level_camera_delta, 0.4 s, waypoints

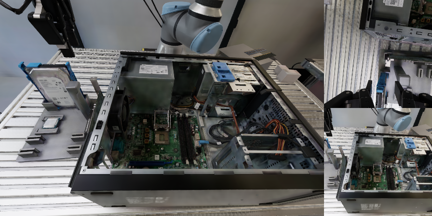R -205 170 326, -3 100 9, 14 9 -99, 43. Camera 385, 5 75 65, 100 -7 0

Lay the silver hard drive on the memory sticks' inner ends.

R413502497492503496502
